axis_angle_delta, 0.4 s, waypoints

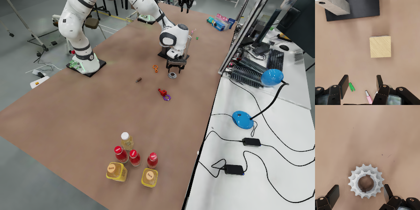R 627 -254 39, 0 0 -100, -91 -41 0, 83. L 477 262 289, 11 4 -99, -97 20 -10, 54. Camera 834 -1081 767, -20 53 -83, 89 44 6

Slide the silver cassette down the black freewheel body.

right position: -0.6 -0.6 -1.3; rotation: 0.38 0.92 -0.04 0.3; gripper: 8.3
left position: 0.0 0.0 0.0; rotation: 0.27 -0.14 -0.95 0.1; gripper: 5.5
